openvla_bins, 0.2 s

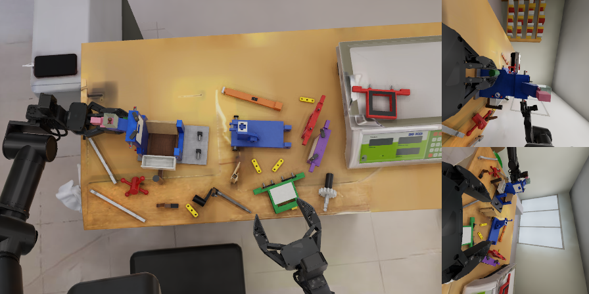R 130 134 939, -35 -81 48, 93 -35 9, 103. L -260 -70 1079, 100 6 -2, -6 96 -26, 19. Camera 1113, 0 -21 -98

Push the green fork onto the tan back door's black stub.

128 128 128 128 128 128 255 130 128 128 128 128 128 0
